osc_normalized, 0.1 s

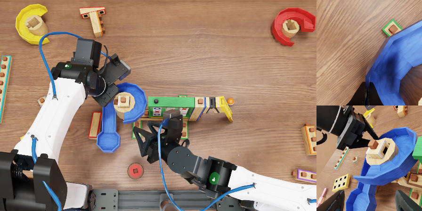R 190 67 201, 66 68 -34, 41 -69 -60, 52. L 322 176 141, 22 -19 -96, -71 -70 -2, 3. Camera 26 42 910, 31 -2 -95, -1 -100 2

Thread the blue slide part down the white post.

[0.000, 0.000, 0.000, 0.000, 0.000, 0.000, -0.11, 0.000, 0.000, 0.000, 0.001, -0.008, -0.007, 1.00]
